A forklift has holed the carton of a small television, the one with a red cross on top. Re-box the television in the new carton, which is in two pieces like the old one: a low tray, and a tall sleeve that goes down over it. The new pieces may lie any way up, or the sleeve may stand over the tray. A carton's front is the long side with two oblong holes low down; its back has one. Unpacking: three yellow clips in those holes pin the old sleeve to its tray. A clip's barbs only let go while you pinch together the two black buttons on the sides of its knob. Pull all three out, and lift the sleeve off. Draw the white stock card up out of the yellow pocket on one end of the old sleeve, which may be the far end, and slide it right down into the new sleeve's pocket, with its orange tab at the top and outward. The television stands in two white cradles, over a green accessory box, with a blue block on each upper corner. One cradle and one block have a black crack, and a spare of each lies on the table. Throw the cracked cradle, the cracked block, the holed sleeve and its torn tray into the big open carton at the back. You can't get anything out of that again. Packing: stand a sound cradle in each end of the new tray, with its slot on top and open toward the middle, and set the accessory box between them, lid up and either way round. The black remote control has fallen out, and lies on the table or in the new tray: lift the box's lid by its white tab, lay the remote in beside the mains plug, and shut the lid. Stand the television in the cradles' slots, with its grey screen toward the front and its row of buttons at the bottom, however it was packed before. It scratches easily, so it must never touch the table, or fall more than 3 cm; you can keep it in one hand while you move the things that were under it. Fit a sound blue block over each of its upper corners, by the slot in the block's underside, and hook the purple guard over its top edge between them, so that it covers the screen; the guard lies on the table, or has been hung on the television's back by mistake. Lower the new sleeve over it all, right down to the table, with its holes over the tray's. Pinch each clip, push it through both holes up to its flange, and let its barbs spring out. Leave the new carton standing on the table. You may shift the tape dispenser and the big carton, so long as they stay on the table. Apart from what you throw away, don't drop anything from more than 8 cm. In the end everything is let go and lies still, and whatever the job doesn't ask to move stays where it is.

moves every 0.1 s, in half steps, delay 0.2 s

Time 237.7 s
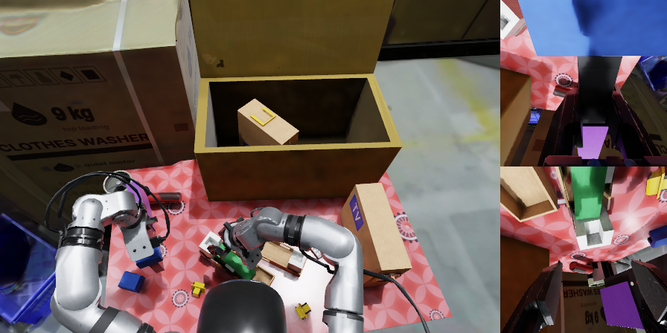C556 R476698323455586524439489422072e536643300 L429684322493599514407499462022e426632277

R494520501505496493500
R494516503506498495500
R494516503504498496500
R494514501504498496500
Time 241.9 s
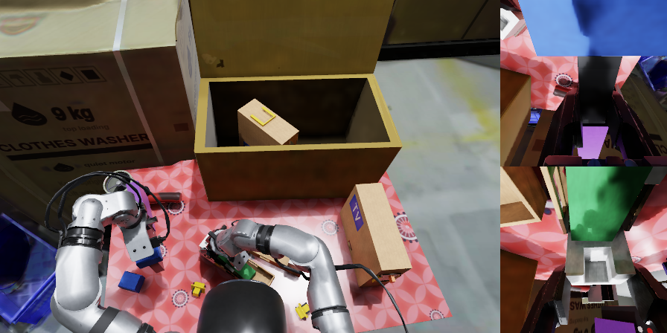C556 R468714327460587529443501418053e523652300 L429684322493599514407499462022e426632277

R502504498
R502504498
R502504498
R504504498
R504504498
R502502498
R502502498
R504480498
R502456498
R502436496
R498430496
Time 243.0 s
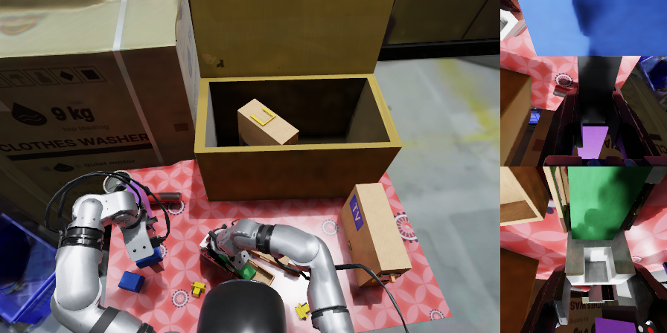C556 R468713327461587529444502417053e523651300 L429684322493599514407498462022e426632277

R516446500498496500490
R533460507496494500490
R556474515496490500490
R564480518498486500490
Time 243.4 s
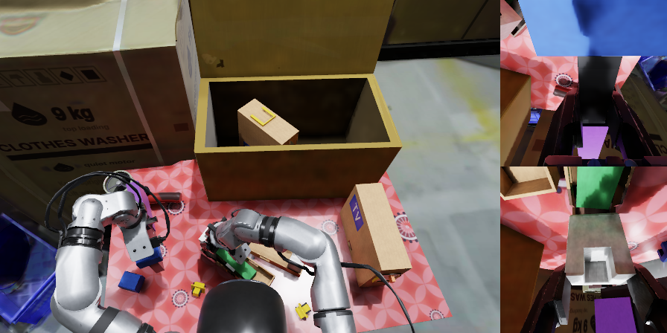C556 R471702328461588528444501417053e527643300 L429684322493599514407498462022e426632277

R568490519500486498490
R560496514502488498490
R549500511500490498490
R537500508500492498490
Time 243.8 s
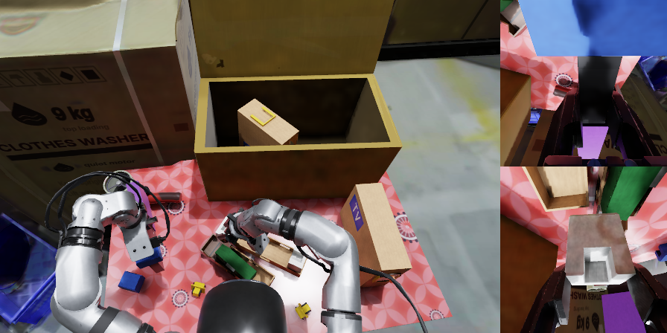C556 R481700331459588525449500414053e535641300 L429684322493599514407498462022e426632277

R527506507500494498490
R521512506
R517514506
R515510507502498500490
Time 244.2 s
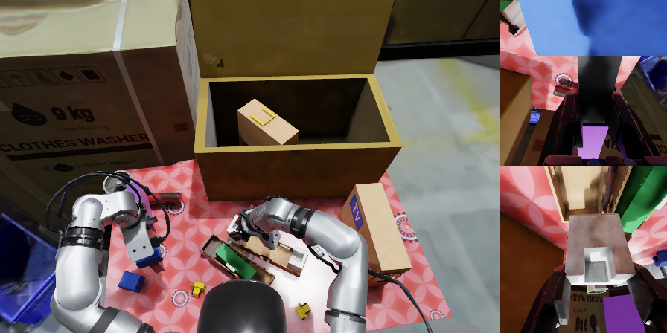C556 R488701333459588522453500412053e539640299 L429684322493599514407498462022e426632277

R515508507
R515508505
R513508505500498500490
R511506505
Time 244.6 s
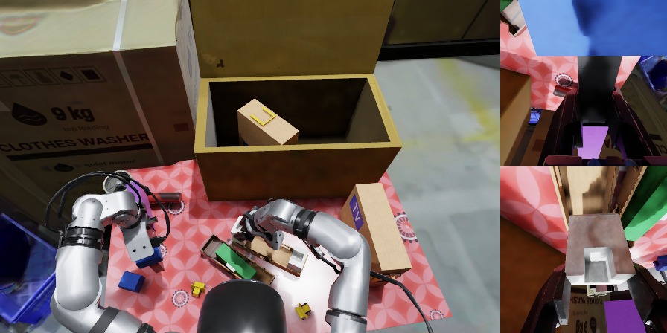C556 R490703333459588522453500411053e540641299 L429684322493599514407498462022e426632277

R509504505
R507500505
R505498506
R504496504
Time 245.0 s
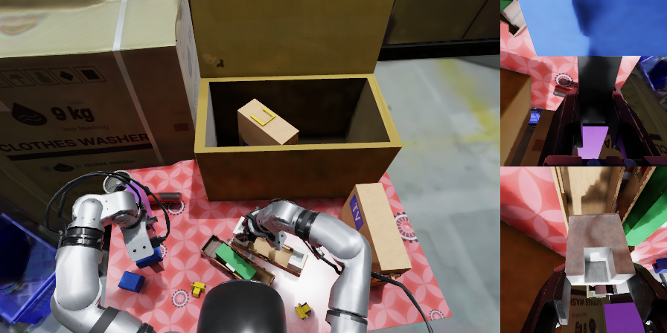C556 R491705333458589521455500411053e541642299 L429684322493599514407498462022e426632277

R502496504
R502496504
R502498504
R502496504
R502496504
R502498504
R502498504
R502496504
R502496504
R502498504
R502498504
R502496504
R502498504
R502498504
R502496504
R502496504
R502498504
R502498504
R502496504
R502498502
R502498502
R502502504
R501508506504502502490
R501508508
R501504506
R500504502
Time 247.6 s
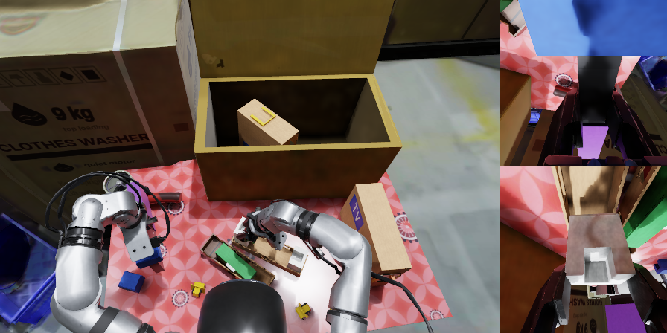C556 R492706334458588521454500411053e541643299 L429684322493599514407498462022e426632277

R500502502
hold
hold
hold
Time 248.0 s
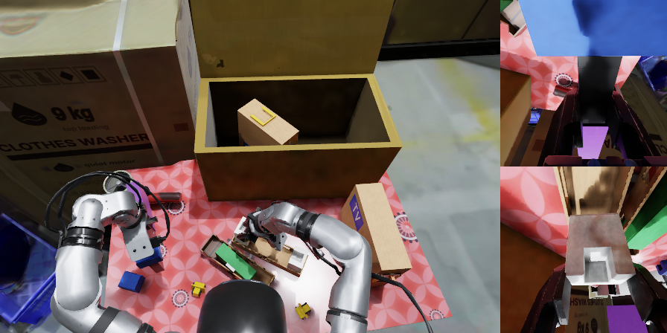C556 R492707334458588522454500411053e541644299 L429684322493599514407498462022e426632277

R498500502
R496504504
R498508504
R500512504
R502512502
R500512502
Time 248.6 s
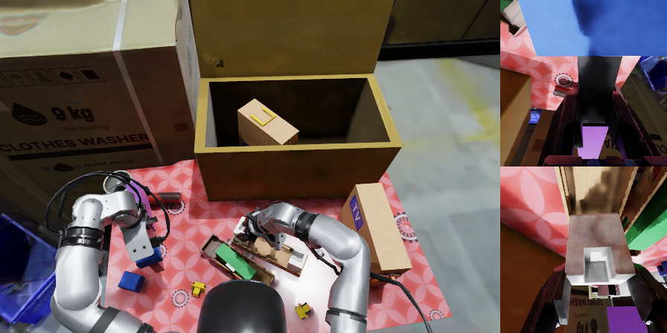C556 R491707335458588523454501411053e541644299 L429684322493599514407498462022e426632277

R500514502
R500514500
R500512502
R500512502
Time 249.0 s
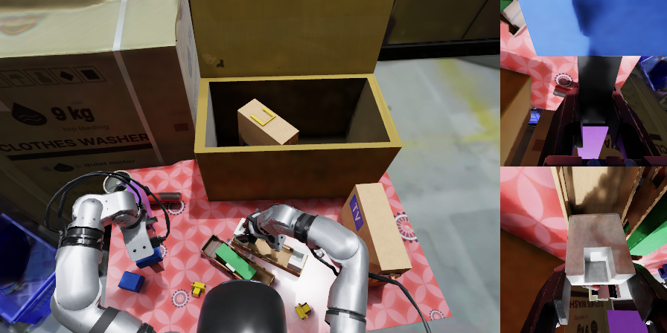C556 R491710335458588523454501411053e541646299 L429684322493599514407498462022e426632277

R500512502
R496510504
R493506507
R491504507
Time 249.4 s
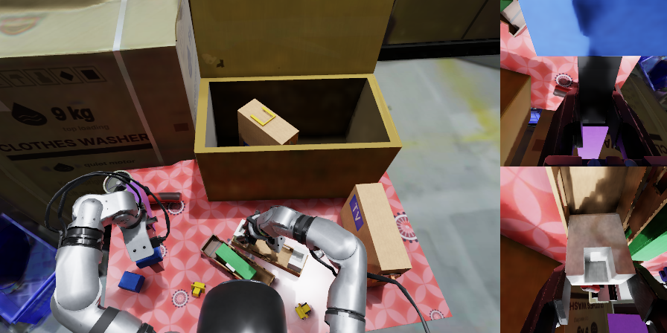C556 R491712335458588523454501411053e540647300 L429684322493599514407498462022e426632277

R491504509
R495508507
R498510504
R502508502
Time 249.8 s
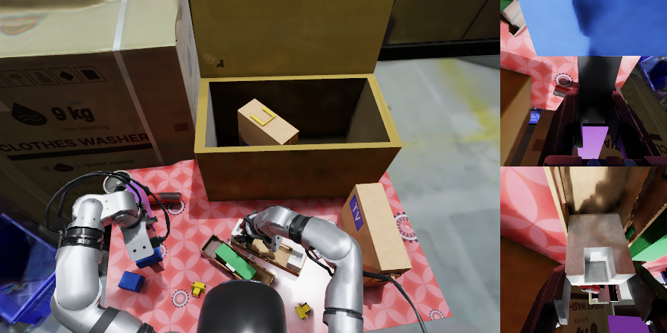C556 R489713336458588523454501411053e538648300 L429684322493599514407498462022e426632277

hold
hold
hold
R502502500500500498519
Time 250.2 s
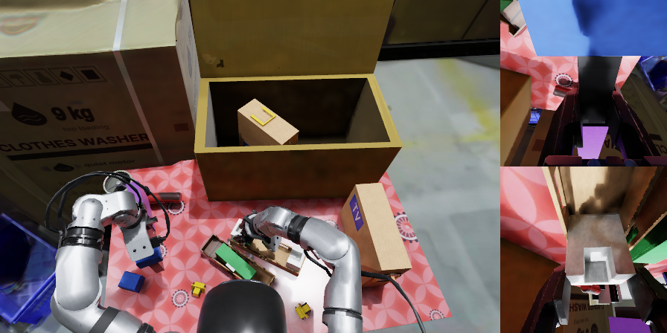C556 R489714336458588523454501411053e537649300 L429684322493599514407498462022e426632277

R502502500500500498519
R502502500500500498516
hold
hold
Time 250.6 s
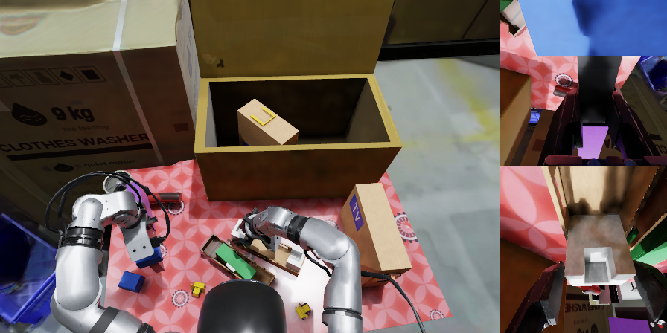C556 R489714336458588523454501411069e537649300 L429684322493599514407498462022e426632277

hold
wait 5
R512476495
R523452488
R524440478
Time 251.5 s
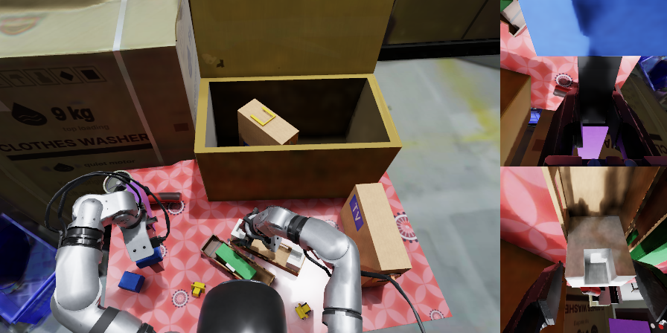C556 R490714336459588523454502411070e538648300 L429684322493599514407498462022e426632277

R515442468494502501500
R492464457489506495500
R475484448485512489500
R460500438483516486500
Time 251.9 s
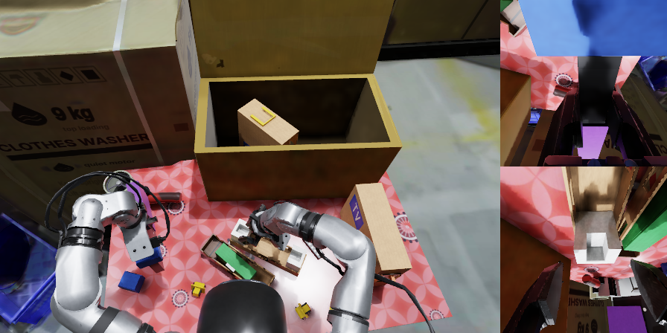C556 R494705334461589524453503412070e542642299 L429684322493599514407498462022e426632277

R456504438482518484500
R467502455485514489500
R477506466487516491500
R479510472489516491500
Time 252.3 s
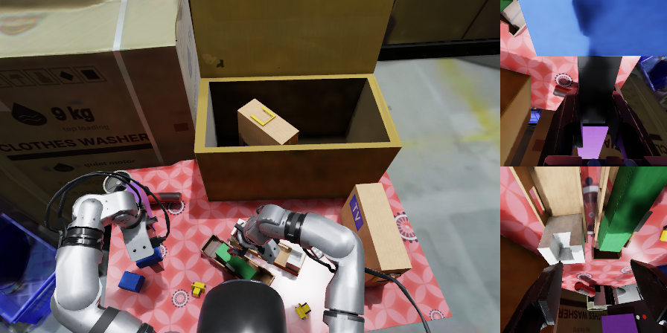C556 R488704324471594519447501415070e536640300 L429684322493599514407498462022e426632277

R475512468489514491500
R484508477491514491500
R490506483493510495500
R495510490496508496481
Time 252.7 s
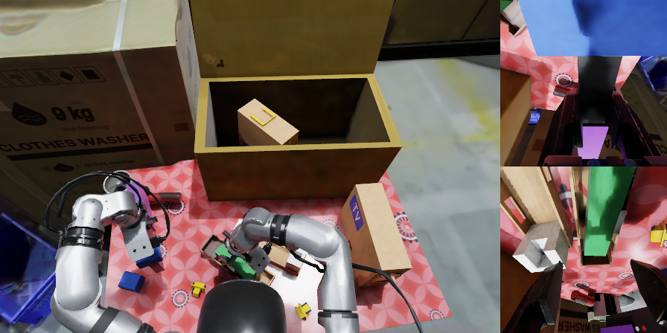C556 R484706319479596517441501419070e530641300 L429684322493599514407498462022e426632277

R498512496496506498481
R498516496496506500490
R500518496496506500500
R500518496496506500500
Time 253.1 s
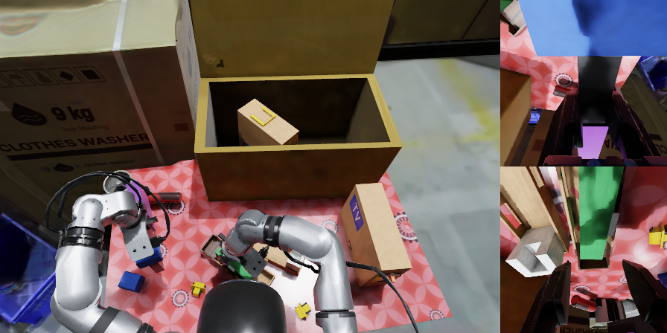C556 R483707317482597516439502421053e527642300 L429684322493599514407498462022e426632277

R498516496496504500500
R500510498
R500506498
R500504498
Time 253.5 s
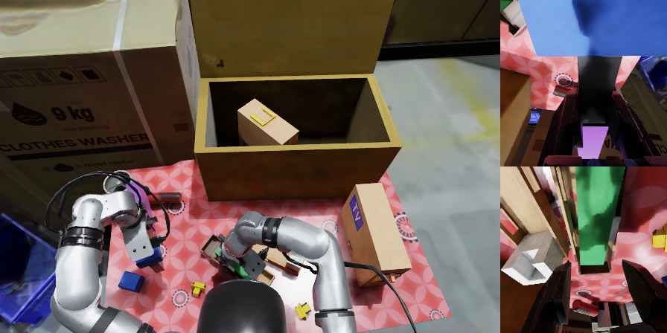C556 R483710317483597516437502422053e526643300 L429684322493599514407498462022e426632277

R500504496
R500504496
R500504496
R500504496
R500504496
R502504496
R502504496
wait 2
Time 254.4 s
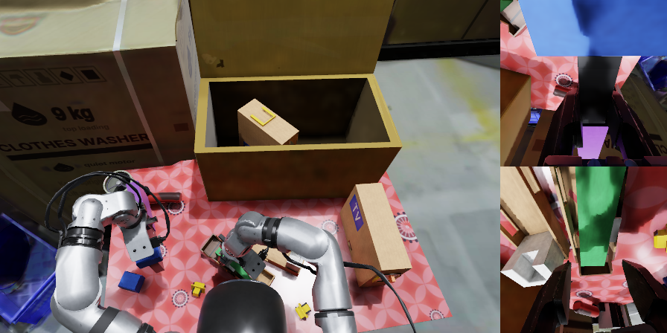C556 R483710317483597516437501423053e526644300 L429684322493599514407498462022e426632277

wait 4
R494512503500504500500
R491524507
R491524509502504500500
R493520509
R495518509
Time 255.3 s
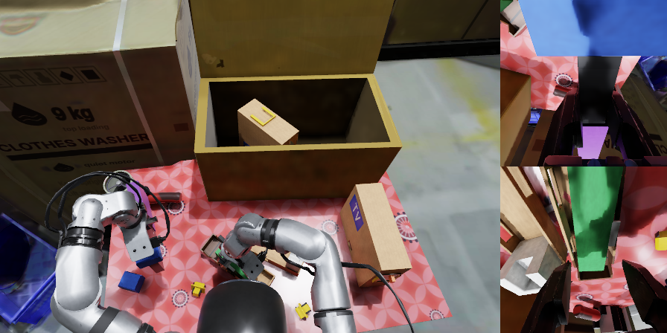C556 R482713317483598515435500424053e525646300 L429684322493599514407498462022e426632277

R495518507
R497516506
R497514506
R497512506
